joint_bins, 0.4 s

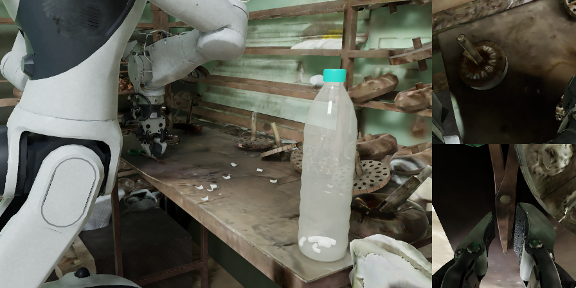R joints -16 -97 -24 -91 -22 13 73, 183 99 16, 1 0 -100, 100 8 1, 19. L joints 109 -80 -122 -133 51 -30 -61, 356 347 208, 78 -22 -58, -27 -96 0, 120. Camera -205 -962 313, 48 85 -23, 87 -49 0

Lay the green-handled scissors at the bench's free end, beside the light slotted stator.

132 127 125 127 132 130 125 73 128 128 128 128 128 128 128 255
